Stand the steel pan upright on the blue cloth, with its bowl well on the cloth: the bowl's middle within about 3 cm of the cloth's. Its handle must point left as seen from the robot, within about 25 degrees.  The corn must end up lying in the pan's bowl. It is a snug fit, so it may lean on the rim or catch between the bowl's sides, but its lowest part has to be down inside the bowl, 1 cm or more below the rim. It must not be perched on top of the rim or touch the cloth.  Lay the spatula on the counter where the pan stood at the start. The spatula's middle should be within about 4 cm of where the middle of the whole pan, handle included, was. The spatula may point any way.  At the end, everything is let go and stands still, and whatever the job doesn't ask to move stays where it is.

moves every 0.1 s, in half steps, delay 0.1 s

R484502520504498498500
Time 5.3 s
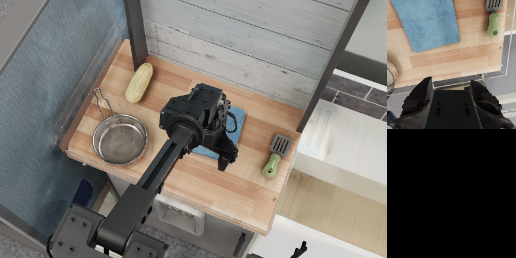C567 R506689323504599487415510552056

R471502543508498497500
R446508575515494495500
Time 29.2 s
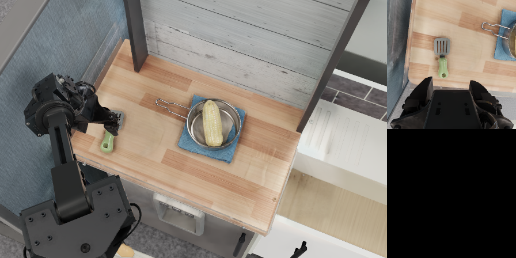C567 R459692338526596507405524519054

done
